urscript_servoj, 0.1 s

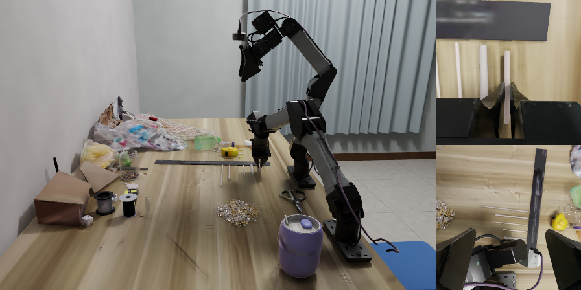R joints -10 77 126 -87 -6 -10, 249 -271 425, 78 -5 -62, 0 -100 7, 87. L joints -71 138 112 -27 17 18, 157 -327 34, -8 -64 -76, -100 9 2, 6. Camera 424 1114 597, -6 -95 -31, -100 6 0
servoj([-0.1824, 1.3511, 2.1943, -1.5116, -0.0983, -0.1711]) # right
rq_move(0) # right
servoj([-1.2322, 2.4109, 1.9564, -0.4631, 0.2911, 0.3205]) # left
rq_move(236) # left

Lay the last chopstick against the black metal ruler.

servoj([-1.2382, 2.4195, 1.9180, -0.3748, 0.2853, 0.3174]) # left
rq_move(255) # left
